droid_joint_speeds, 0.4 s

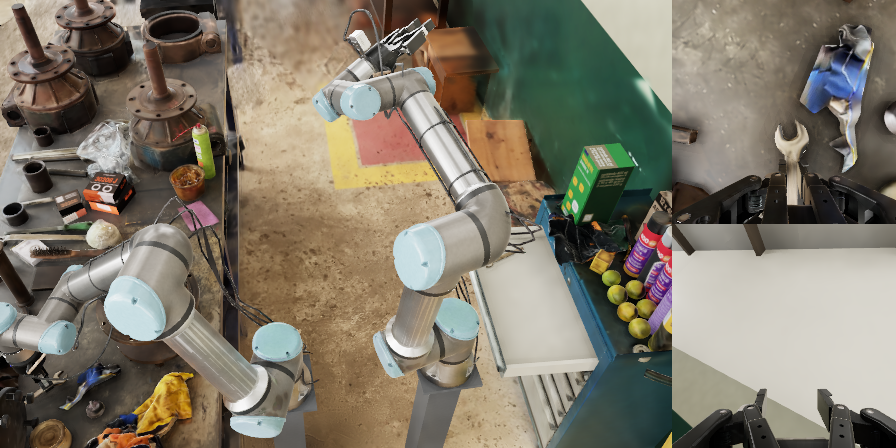R joints 105 -97 84 -50 155 -88, 485 -206 1403, 42 -83 37, -87 -25 43, 56. L joints 160 -63 103 -130 -90 -56, 82 824 699, 0 0 -100, -81 -58 0, 14. Camera -790 202 2138, 67 -10 -73, -15 -99 0

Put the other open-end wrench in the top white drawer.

[0.00, 0.00, 0.00, 0.00, 0.00, 0.00, 0.36, -0.25, -0.13, -0.12, 0.25, 0.00, 0.04, 1.00]
